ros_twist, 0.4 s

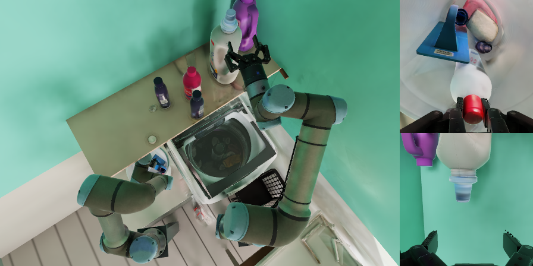R 680 -219 1117, 98 15 14, -15 99 0, 88. L 483 344 296, 15 30 -94, -89 45 0, 27. Camera 146 -8 1750, 32 -4 -95, -12 -99 0

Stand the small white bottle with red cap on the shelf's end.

right_twist: {linear: {x: 0.000, y: 0.000, z: 0.000}, angular: {x: 0.00, y: 0.00, z: 0.00}}
right_gripper: {position: 0.087}
left_twist: {linear: {x: -0.074, y: -0.043, z: 0.152}, angular: {x: 0.12, y: -0.10, z: -0.39}}
left_gripper: {position: 0.008}
